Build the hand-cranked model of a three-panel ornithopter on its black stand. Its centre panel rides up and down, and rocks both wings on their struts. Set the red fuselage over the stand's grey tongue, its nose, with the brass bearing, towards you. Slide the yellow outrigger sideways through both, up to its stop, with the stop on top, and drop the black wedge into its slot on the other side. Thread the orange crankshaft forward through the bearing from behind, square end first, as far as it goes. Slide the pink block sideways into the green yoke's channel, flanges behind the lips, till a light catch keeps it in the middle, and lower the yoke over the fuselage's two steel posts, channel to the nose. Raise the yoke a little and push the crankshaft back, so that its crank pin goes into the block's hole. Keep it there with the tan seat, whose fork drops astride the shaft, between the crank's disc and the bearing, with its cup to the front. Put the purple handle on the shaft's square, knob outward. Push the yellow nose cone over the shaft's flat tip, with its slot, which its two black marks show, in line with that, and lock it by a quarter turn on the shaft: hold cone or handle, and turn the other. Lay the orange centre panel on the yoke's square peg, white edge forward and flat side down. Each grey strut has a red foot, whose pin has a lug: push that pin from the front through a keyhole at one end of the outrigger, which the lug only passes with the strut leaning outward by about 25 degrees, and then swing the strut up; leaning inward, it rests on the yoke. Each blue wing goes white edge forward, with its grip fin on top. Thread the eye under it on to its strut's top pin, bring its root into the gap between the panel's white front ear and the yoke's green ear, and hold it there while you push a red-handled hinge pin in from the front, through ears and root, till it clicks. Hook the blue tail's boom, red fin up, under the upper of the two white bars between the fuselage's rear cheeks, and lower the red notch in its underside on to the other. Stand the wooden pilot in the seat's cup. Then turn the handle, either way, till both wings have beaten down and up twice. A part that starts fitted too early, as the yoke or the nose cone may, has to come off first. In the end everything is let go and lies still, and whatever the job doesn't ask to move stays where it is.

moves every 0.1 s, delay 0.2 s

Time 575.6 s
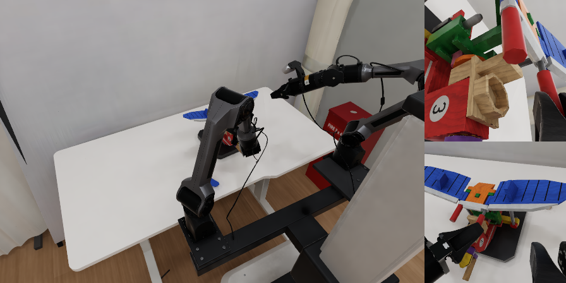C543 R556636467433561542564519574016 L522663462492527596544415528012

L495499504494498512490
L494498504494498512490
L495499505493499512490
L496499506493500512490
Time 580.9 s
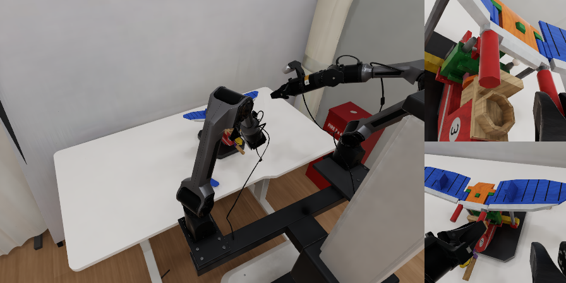C543 R556636467433561542564519574016 L522663464484537592565434538012

L497496502508499489490
L498497502507499490490
L498497503507500490490
L499498504507500490490
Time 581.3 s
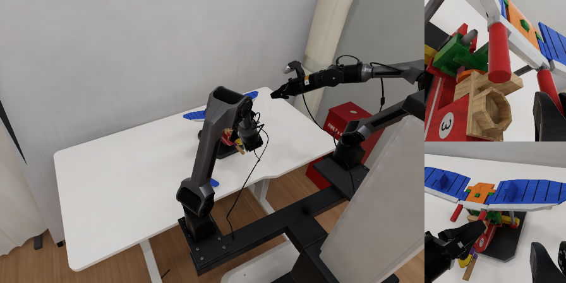C543 R556636467433561542564519574016 L522663464488533594555423533012

L499499504504501495490
L499500505500501501490
L500500503496500508490
L499500502494500512490
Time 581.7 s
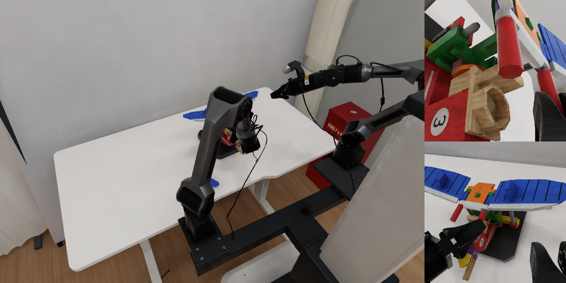C543 R556636467433561542564519574016 L522663464491529595549418530012

L499499502495500510490
L500499502497500505490
L500499502
L500498502
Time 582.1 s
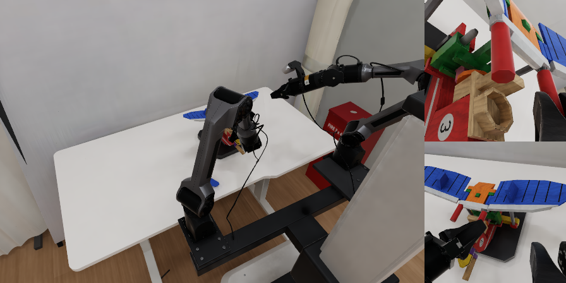C543 R556636467433561542564519574016 L522663464489532594558425533012

L500498502
L500498502
L500498502
L500498503
L500498503
L500498502
L500498502
L500498503
L500498503
L499498504
L498497505
L498497504497498504490
L498496503495498507490
L497496503494498510490
L496496502494498510490
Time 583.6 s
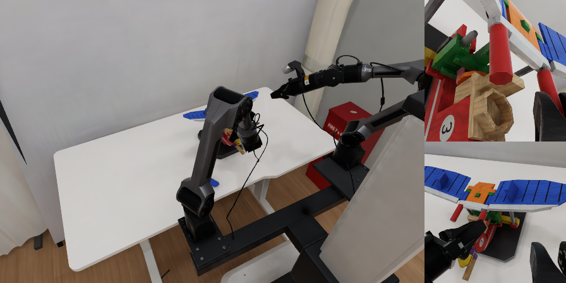C543 R556636467433561542564519574016 L521663465487534593560428535012

L497496501498499504490
L497497502500499499490
L497498503504499492490
L498498503506500488490
